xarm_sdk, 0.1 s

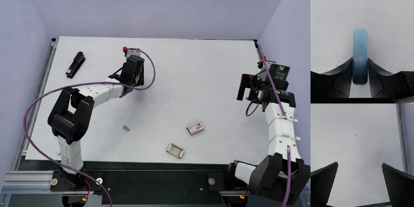R 301 -386 178, 67 -13 -73, -19 -98 0, 94. L 455 86 87, 80 -9 -60, -5 -100 8, 28. Camera -175 12 948, 49 -1 -87, 0 -100 1
right.set_servo_cartesian([300.8, -385.8, 177.7, -179.8, -43.3, -10.9])
right.set_gripper_position(850)
left.set_servo_cartesian([454.9, 86.3, 87.0, 172.3, -52.8, 3.2])
left.set_gripper_position(256)

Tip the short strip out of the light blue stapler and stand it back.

left.set_servo_cartesian([418.9, 80.8, 109.8, 168.7, -40.6, 10.4])
left.set_gripper_position(0)
